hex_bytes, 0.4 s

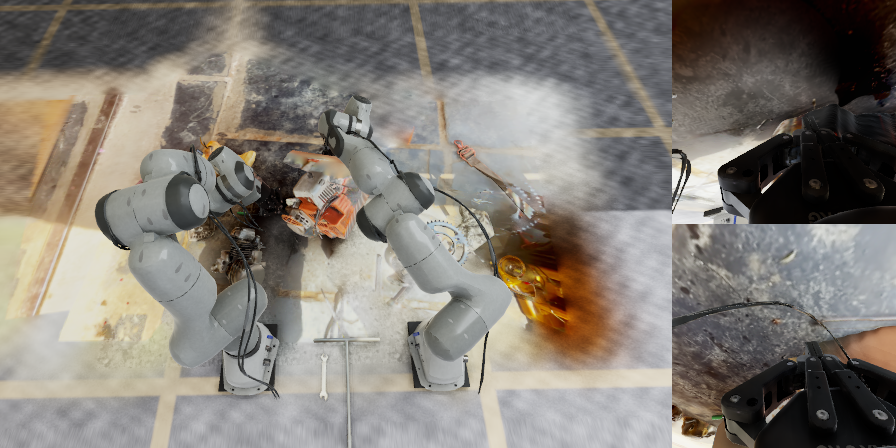R -32 1198 856, -33 91 -23, 85 18 -50, 0. L -211 1162 650, 49 87 -12, 42 -11 90, 0. Camera 1232, -1 89 46, 100 1 0

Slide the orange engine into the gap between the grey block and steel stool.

7DE80380A7EC8057EEFFF7D47D18147F17F17D8FFE
